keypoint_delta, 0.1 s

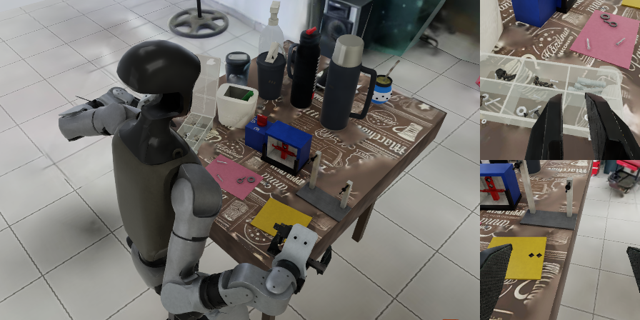R 139 708 477, 49 27 83, 85 6 -52, 82. L -201 782 916, 88 43 -20, -20 -4 -98, 16. Camera 864, 0 71 70, 100 0 0

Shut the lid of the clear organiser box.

R500500500500500500500500500 L499494514504495500503497509
